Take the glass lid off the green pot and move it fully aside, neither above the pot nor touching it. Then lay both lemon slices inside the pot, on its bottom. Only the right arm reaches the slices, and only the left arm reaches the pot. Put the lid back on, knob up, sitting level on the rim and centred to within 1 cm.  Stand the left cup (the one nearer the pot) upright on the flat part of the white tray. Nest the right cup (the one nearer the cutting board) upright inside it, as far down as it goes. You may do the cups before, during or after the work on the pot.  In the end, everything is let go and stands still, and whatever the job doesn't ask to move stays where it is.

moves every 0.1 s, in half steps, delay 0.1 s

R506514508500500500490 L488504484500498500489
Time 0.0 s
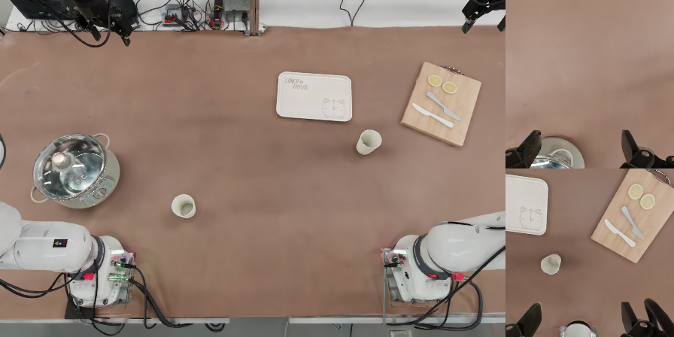C569 R646649397502599484600500508085e637598292 L398674415499600499598500480085e376601298

R514528516500498500490 L476510468500498500489
R520542524502498500490 L460514446500494500490
R528552530502496500500 L448514426502490500500
R532556530502494502500 L442510410504486498500
R532556528502492502500 L442508400504482498500
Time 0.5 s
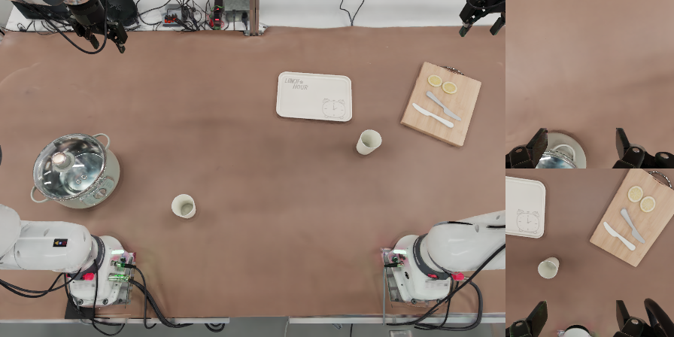C569 R647654400502599484600500509074e637599294 L393678410498600497598501483073e375600294

R532554528504490502500 L446508396504480496500
R530552528504490502500 L450512398504478496500
R528550528506490502500 L452514400506478496500
R528548528504490502500 L452516402506478496500
R528550528504488502500 L454518404506478494500
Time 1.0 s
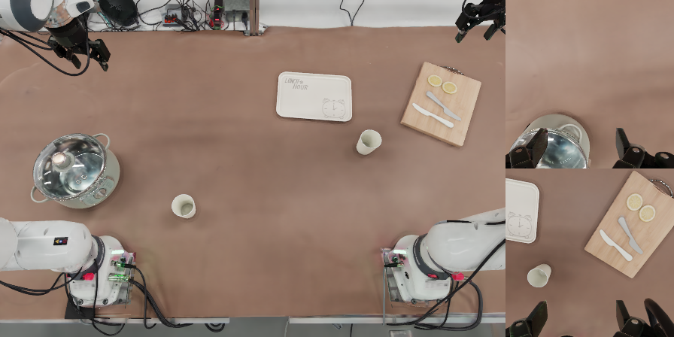C569 R652665406502599485599500514074e637600298 L382681395497600497600503493073e374596279

R528550528504488502500 L454518404506476494500
R528552530504490502500 L454518406506476494500
R528552528506490502500 L454520406506478496500
R528550528506490502500 L456520408506478496500
R528550528504490502500 L458522410506478496500
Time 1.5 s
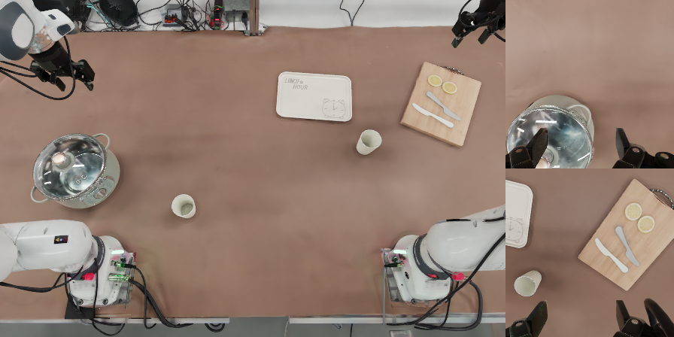C569 R657674411503599487598500519074e638602301 L371686380498600497600502506073e373596265

R528550528504490504500 L458522412506478496500
R526550530504490504500 L458522412508478496500
R526552530506490504500 L458524414508478496500
R524552530506490504500 L458524416508478496500
R522552530506490504500 L458526416508478498500
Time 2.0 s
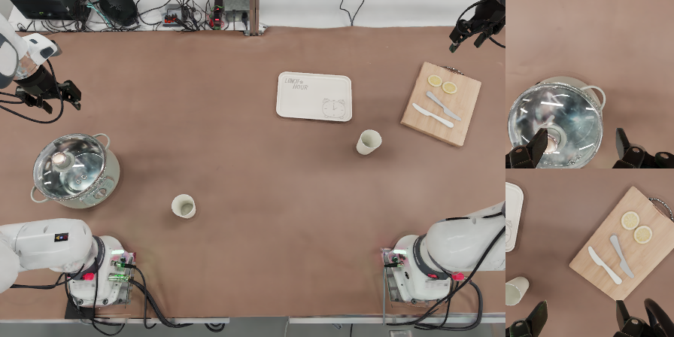C569 R663685417504599489597499526074e639604306 L361692365499600496598501519073e375598251

R522550528504490506500 L456526418508478498500
R520550530504490506500 L456526420508480500500
R520550530506492506500 L454526422508480500500
R520550532506492506500 L454528424508480502500
R518552532506492508500 L454528424508482504500
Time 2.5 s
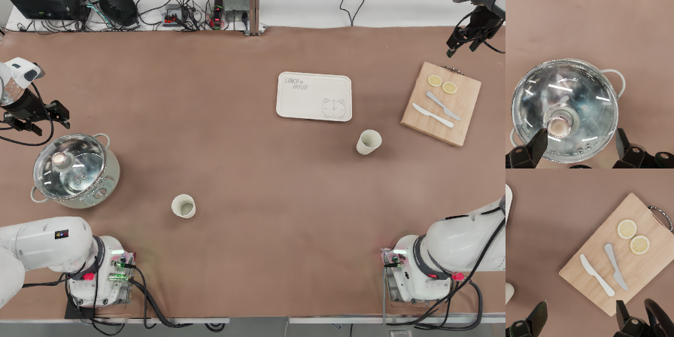C569 R667695421505599491595498531074e640607311 L353698352502600497595499531073e377601241

R518552530506490508500 L454532428506486504500
R518552532506490508500 L456534432506490506500
R520552532506492506500 L460536442506494506500
R518550532506492506500 L466536452506498506500
R518550532506492506500 L476532466506502506500
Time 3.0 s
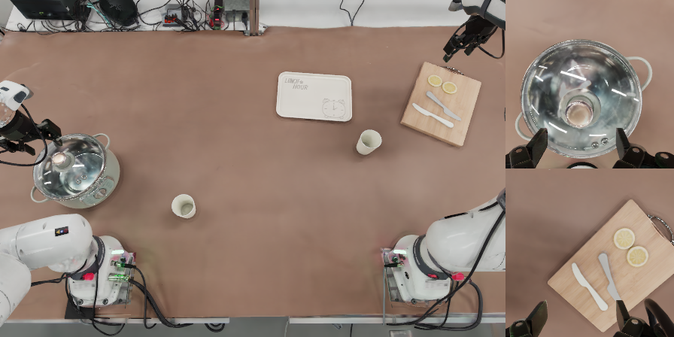C569 R671704425504600493593499536074e642610316 L347705342502600497592499539073e379604235

R518550534506490508500 L482526476506502506500
R518550534506490508500 L486514484506504506500
R518550536506490506500 L488504488506504506500
R518548540506492506500 L488496490506504504500
R516548542506492506500 L488492492506504504500
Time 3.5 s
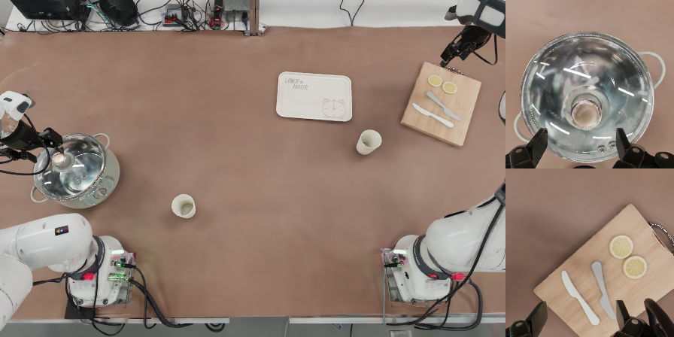C569 R675715429504600494591499541074e643614321 L345711340502600498592499539073e380604233

R516548544506492508500 L488492492506504504500
R518548544506490508500 L488492492506504504500
R518550544506490508500 L492492492506502504500
R518550544506490506500 L496494492
R518550544508490506500 L498498494
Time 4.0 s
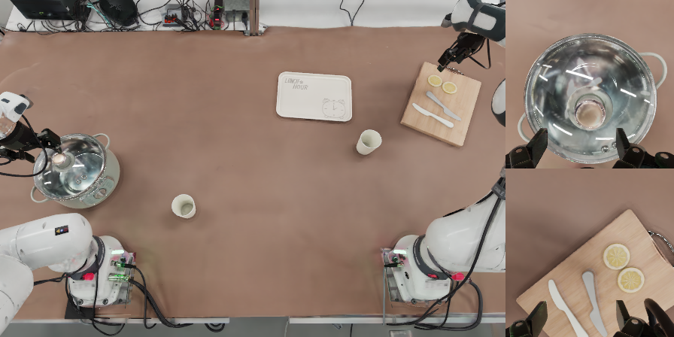C569 R679725433503600496589499546074e645619326 L344710339501600499592499538073e380605232

R516550544508492506500
R514550542506492508500
R514550542506492508500
R514550540506494506500
R512546540506496506500
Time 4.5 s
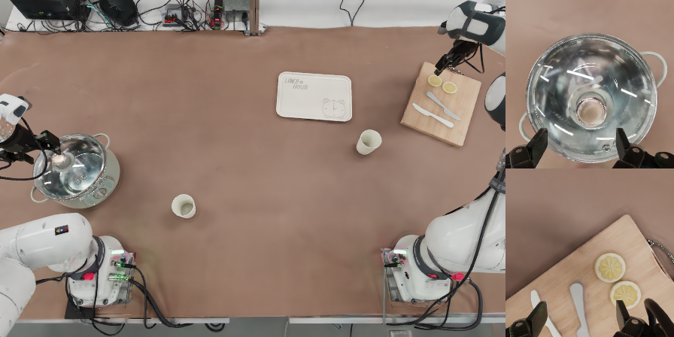C569 R682735438503600497587499550074e647625332 L344709338500600501592499538073e382607229

R508536534506498506500
R504530530506498506500
R504524528504498506500
R502518524504498506500
R500516524504498506500
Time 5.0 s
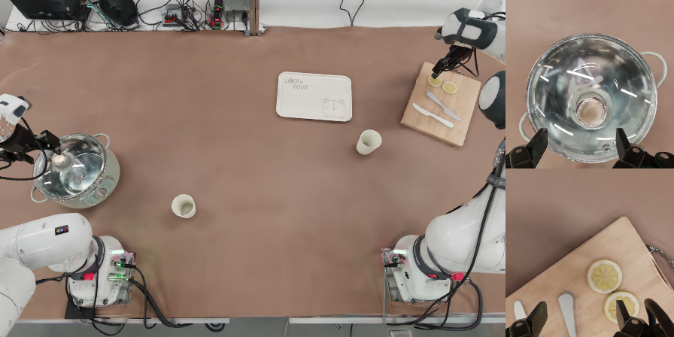C569 R684743440503600498586499551074e649630335 L344709338500600501592499538073e382607229

R500512522504498506500
R500514522506500506500
R498514520506500506500
R498514518506500506500
R498510518504500506500
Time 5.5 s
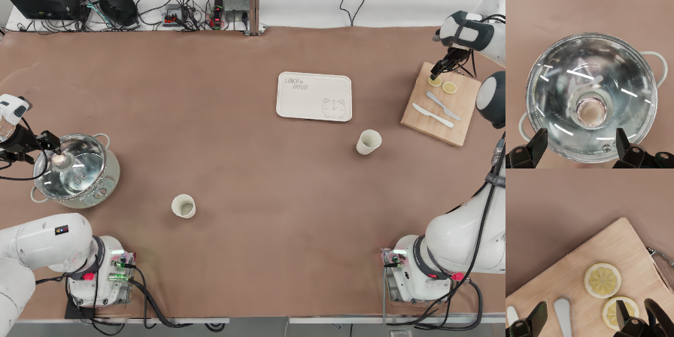C569 R685746441503600498586499551074e649632337 L344710338500600501592500538073e381607229

R498504516504498506500 L498496504
R498500516504498506500 L500496502
R496498516504500506500
R496496516504500506500
R496498516504500506500
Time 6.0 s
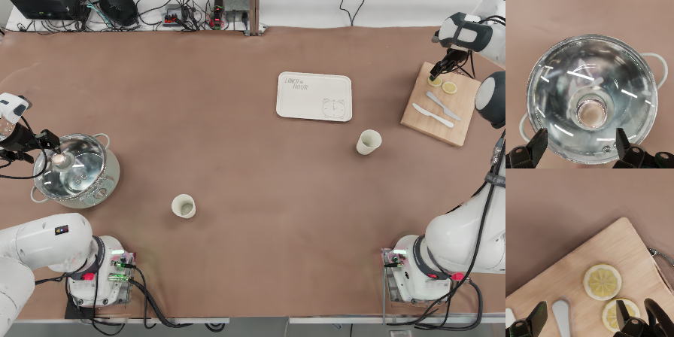C569 R685747442502600498586499551074e650633337 L344710339500600501592500538073e381606230

R498498514504500506500
R500500508
hold
hold
hold
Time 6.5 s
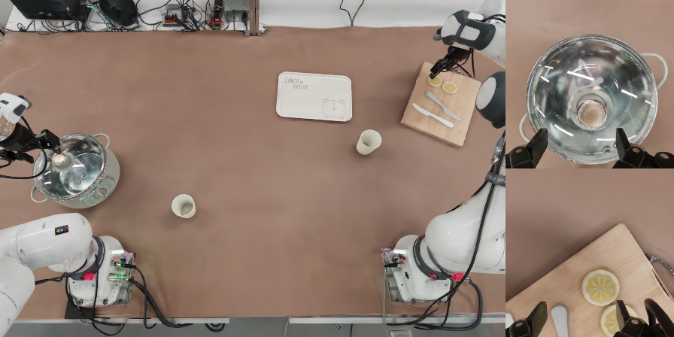C569 R685747443500600500586500551074e651634338 L344710339500600501592500538073e381606230

hold
hold
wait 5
R508510504 L504514506
R516522508 L508530512
R524534514 L510546516
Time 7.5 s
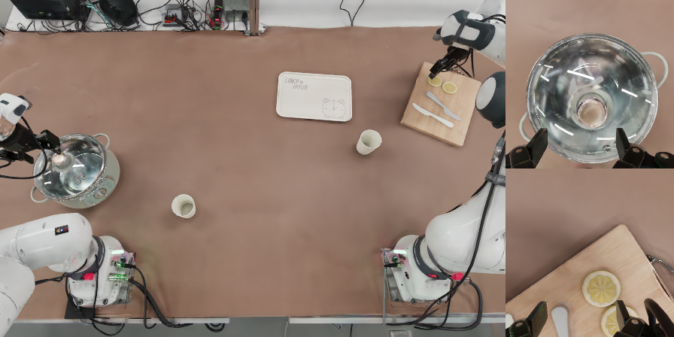C569 R685747443500600500586500551074e651635338 L344710338500600500592500538073e381606231

R532544520 L514562520
R532552522 L514570520
R528556522 L512570516
R518542518 L510554512
R512538516 L508544510
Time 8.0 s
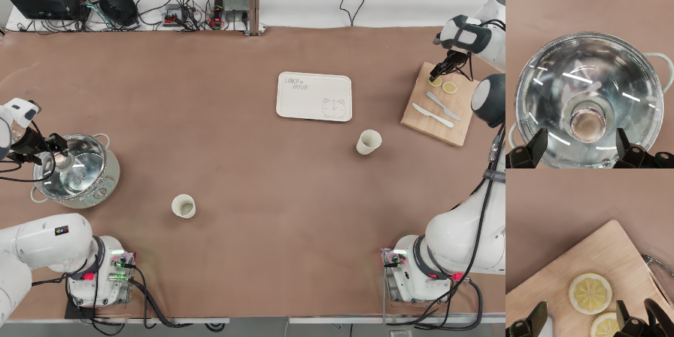C569 R689755445500600499586501551074e653641341 L345718340500600500593500537073e379603235

R506532514 L508534510
R506526512 L508528510
R504524510 L508522508
R504522508 L508518506
R504518508 L508514506
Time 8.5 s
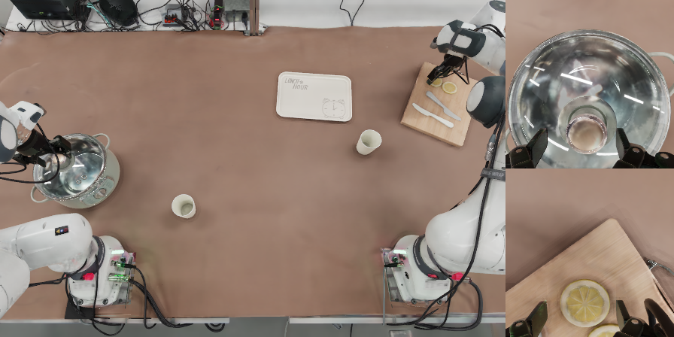C569 R690760446500600499586501551074e654645343 L345722340500600499593500537073e378602239

R504514508 L508512508
R504512508 L508512508
R504512508 L508512508
R504512506 L508512506
R502512506 L506510504
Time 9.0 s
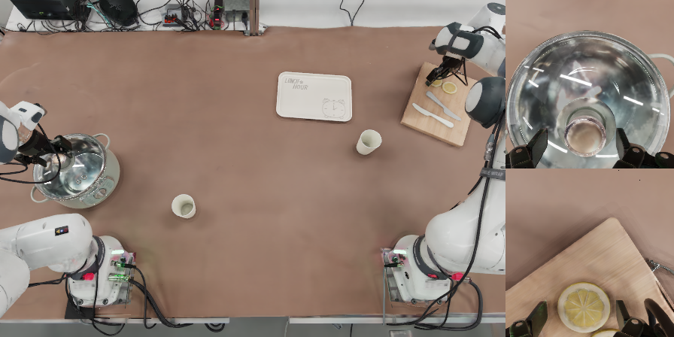C569 R690762446500600499586501551074e654646343 L345723341500600500593500538073e378601240

R502512506 L504506502
R502512506
R502512508
R502510508
R502510506
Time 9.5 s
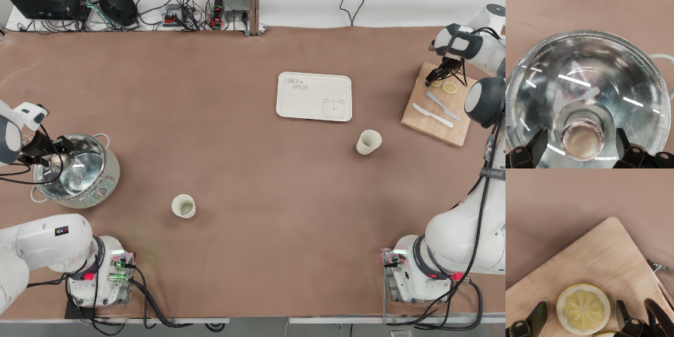C569 R690763446500600499586500551074e654647343 L345724341500600500593500538073e377601241

R502510506
R502510506
R502510504
R502510504
R502510504
R500510502
R500510500
R500510500
R500510498
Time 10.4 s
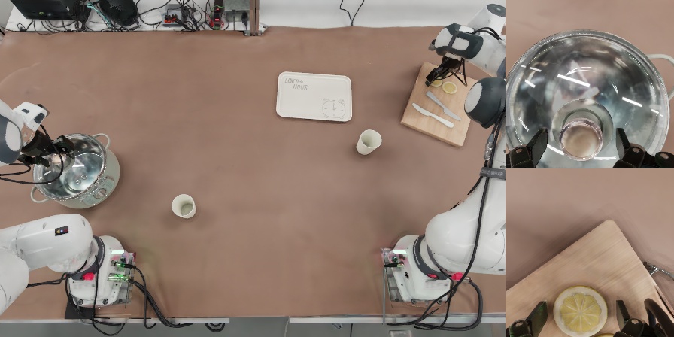C569 R690763447500600500586500551075e654647343 L346724341500600500592500538073e377601241

R500500498
R500490498
R500490498
R500490498
R500490498
R500490498
R498490498
R500490498
R500490498500500500460 L500498498498502500460
R498490498500500500460 L500498498498502500460
R498490498500500500460 L500498498498502500460
R494496490498498500472 L500500498498500500463
R494498490496498500472 L500500496498500500478
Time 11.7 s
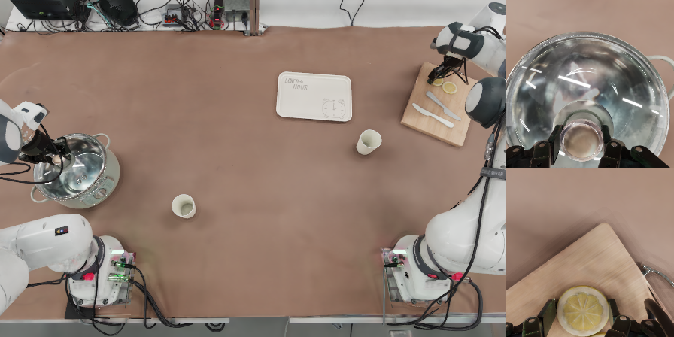C569 R691762448500600501586499551058e655647343 L346724342500600501592500538042e378601241

R496498490496500500472 L500500496498500500478
R496498490 L500500496500500500478
R496498490
R496498490
R498496492
R498496492
R494478492 L500484498
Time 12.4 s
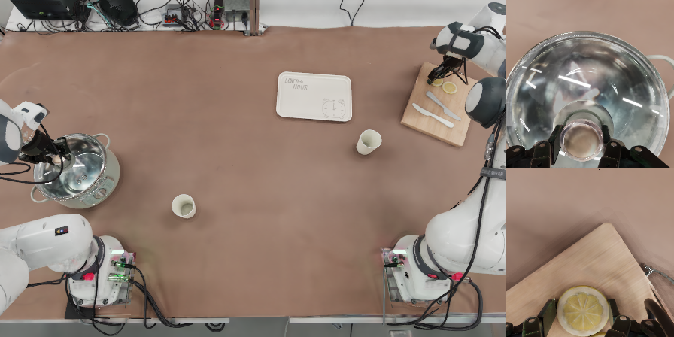C569 R690762448500600501586500551058e654647343 L346724341500600500593500538042e378601240

R492458492 L500468498
R472444486 L500440500
R452434480 L500414508
R430442468 L510410530
R414454458 L520414556508500502490
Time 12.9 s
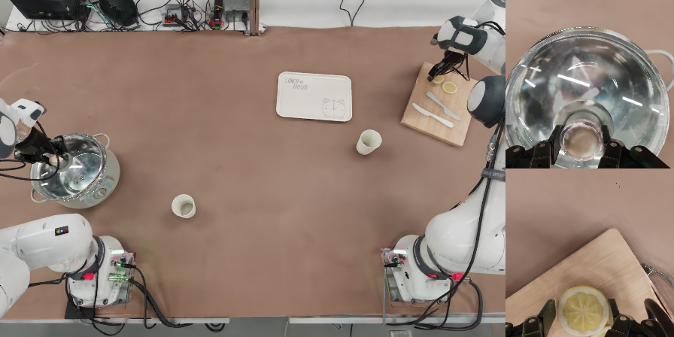C569 R687756447499600500585501552058e653643342 L346718340501600497593500538042e378602239

R408470450 L532436580508502502490
R410480450 L542458592506504502490
R414486450502504496490 L546478602502506500490
R418490452504504494490 L548494608500508500490
R420488452504504494490 L546502614498510498490
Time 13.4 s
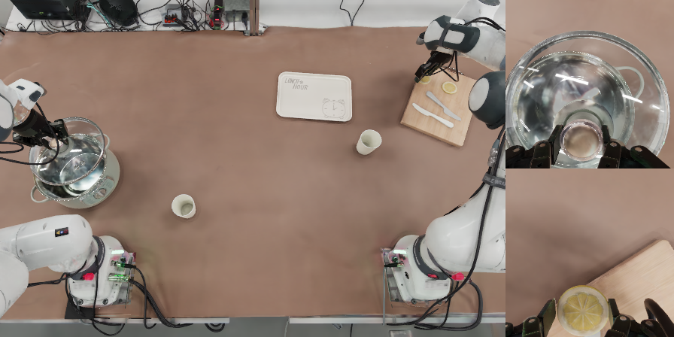C569 R669751441498600498585503553058e645632337 L352709350500600500594500534042e378601240

R420488452504504494490 L544508620500510500490
R420486454504504494490 L542510624502510500490
R420484454504504494490 L542508624502508500490
R422484456504504494490 L544508622502508500490
R422484456504504492490 L546506622504508500490
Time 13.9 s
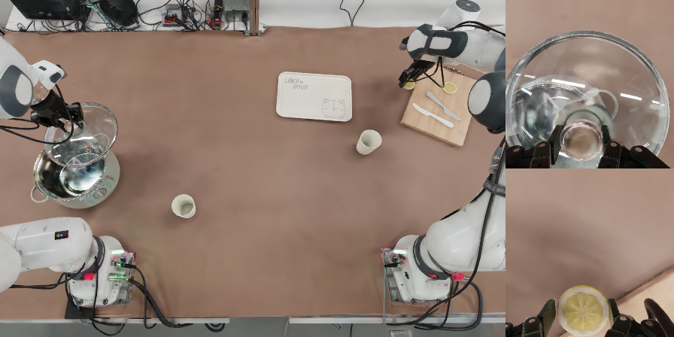C569 R652750435497600498585504552058e639625333 L359710365500600498597501525042e375597257

R424484458504502492490 L546506622504508500490
R424484458504502492490 L546506622504508498490
R424486460504502492490 L546508620504510498490
R424486460506502492490 L546508622504510498490
R426486460506502492490 L546514620504510500490
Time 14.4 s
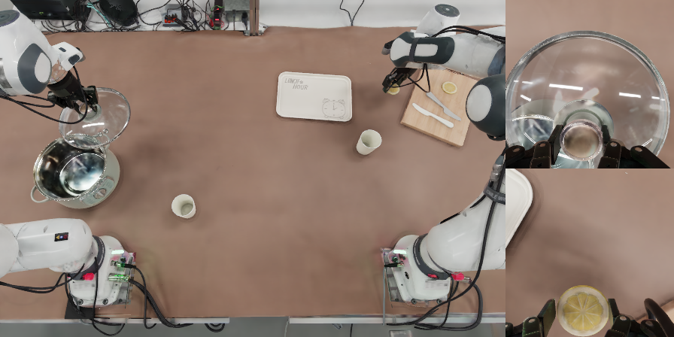C569 R635749428497600497586504551058e633620328 L367711382500600498599500516042e373596273

R426484460506502492490 L546518620504512500490
R426484460506502494490 L542528614504512500490
R426484462506502494490 L538534610504512500490
R426484464506502494490 L530542600504512502490
R426484464506502492490 L526548592504512502490
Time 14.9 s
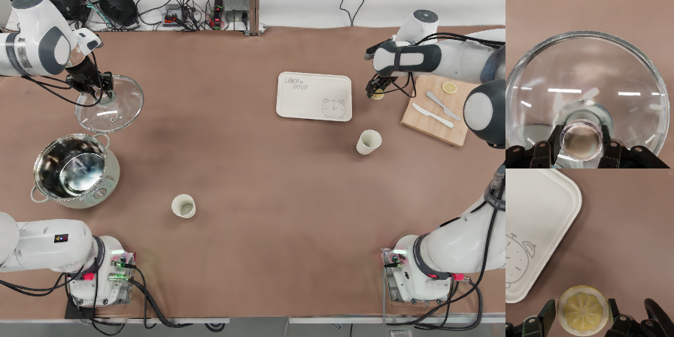C569 R618748421497600497586504551058e628616324 L375714397501600498600499509042e372598289

R424486466506502492490 L520552580506510504490
R424488466508502494490 L514556572506510504490
R424490466508502494490 L510560562506510504490
R426490466508502494490 L506562554506512506490
R426492466508502494490 L502564548506512506490
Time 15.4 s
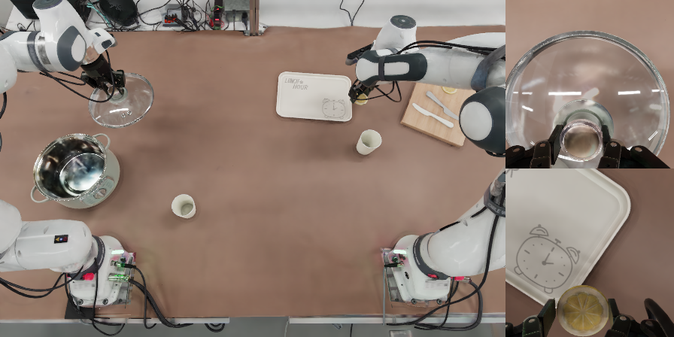C569 R601747415498600497586504551058e623614320 L380723406503600498600497503042e372602301

R424492468508502494490 L502566544506512508490
R424494470508502494490 L500566542506512508490
R424496470508502496490 L500568540506512508490
R424498470508502496490 L500568540506512508490
R426498472508502496490 L498570538506510508490
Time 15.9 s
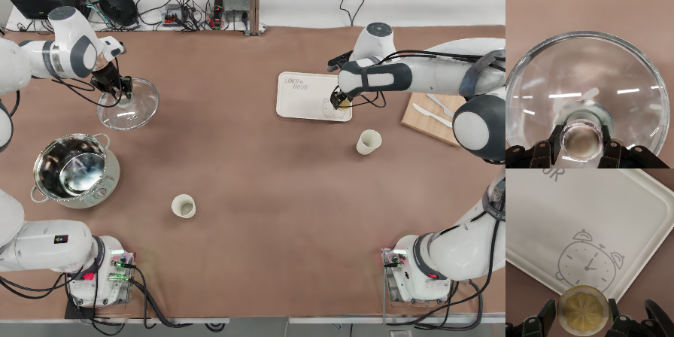C569 R584748408498600496586503551058e618614318 L381735409504600497600496498042e371606309

R426500472508504496490 L498570538506508508490
R424502474508502496490 L498570536506506508490
R422504474508502496490 L498566534506506508490
R422506476508502496490 L498562532506504508490
R420510478508502496490 L498554530506504508490
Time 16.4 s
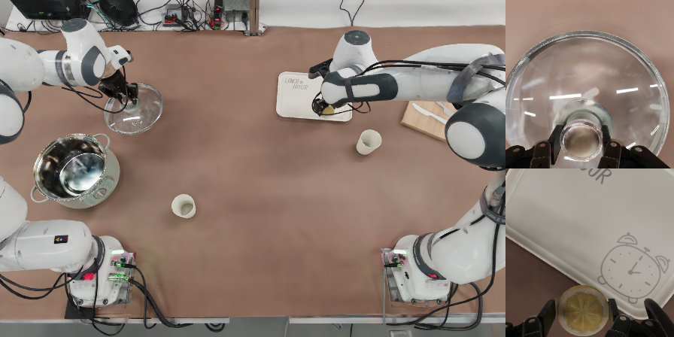C569 R567748400498600496586503550058e613614316 L382747411503600497600496495042e371611317

R418512482508502496490 L496548528506504508490
R416514486508502496490 L494538526506504508490
R414516490510502496490 L494532524506502508490
R410518494510502496490 L494522522508502508490
R408518494508502498490 L492514522508502508490
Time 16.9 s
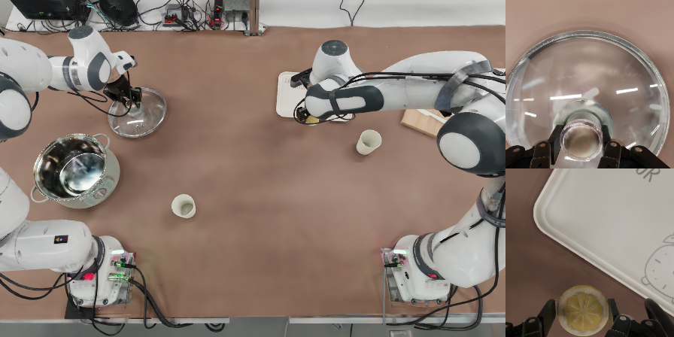C569 R551749392499600496586502550058e607615314 L382753412504600497600496495042e371614321

R408520496508502498490 L492512520506502508490
R408520496508502498490 L492512518506502508490
R408518496508502496490 L492512518506502508490
R406518494508502496490 L492512518506502508490
R406518492506502496490 L494512516504502508490
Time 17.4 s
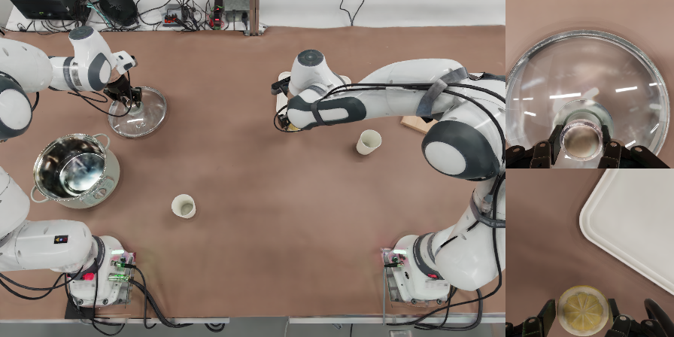C569 R536750387499600497586502550058e601618314 L382753413503600498600497494042e371614321

R406518490506502496490 L498510512504500506490
R408520492506502496490 L500508508
R408524492506502496490 L500504504
R414532494506502496490 L498504500
R422538498506502496490 L496504498
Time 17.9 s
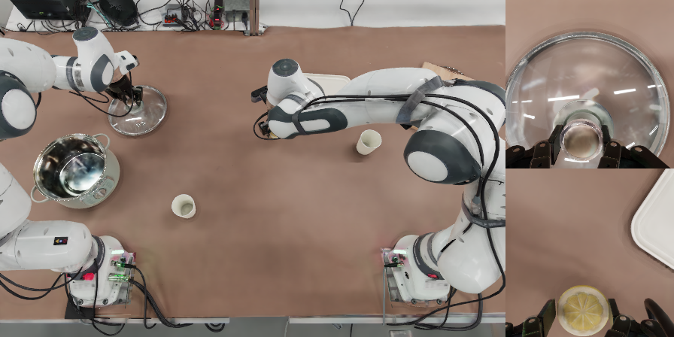C569 R520753381499600497586502550058e594622314 L382754415500600500600500493042e372615322

R442534506506502498490 L496504498
R454538510506504498490 L496504496
R464536514506504498490 L498504496
R468534514508502498490 L498504496
R474526514508502498490 L498504496
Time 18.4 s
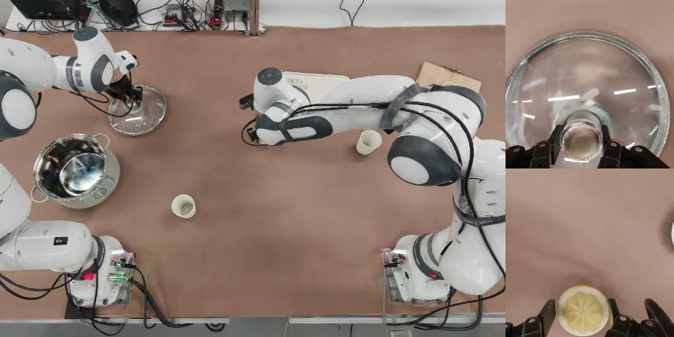C569 R511758378499600497587502550058e589628315 L382754415500600501600500494042e372615322

R478526514508502498490 L498504496
R480524516508502498490 L498504496
R482526518508502498490 L498504496
R482526518508502498490 L498504496
R484522518508502500490 L498504496
